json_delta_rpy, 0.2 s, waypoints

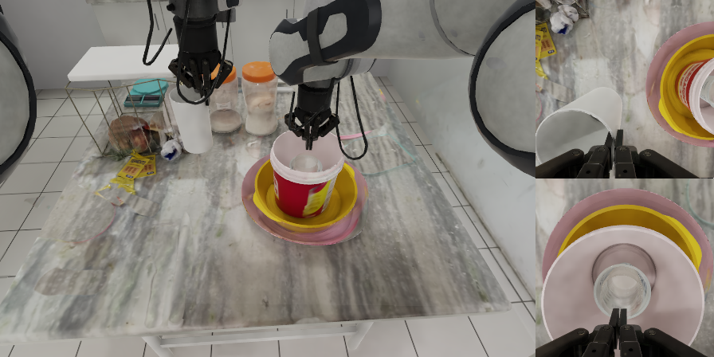R 597 -87 225, 0 0 -100, 0 -100 0, 4. L 589 153 359, 0 4 -100, 0 -100 -4, 5. Camera -4 0 717, 70 2 -72, 2 -100 -1

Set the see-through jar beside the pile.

{"right": {"position": {"x": 2.8, "y": 0.4, "z": -31.7}, "rotation": {"roll": 0.0, "pitch": -0.1, "yaw": 0.0}, "grip": 0.04}, "left": {"position": {"x": 0.0, "y": 0.0, "z": 0.2}, "grip": 0.00}}
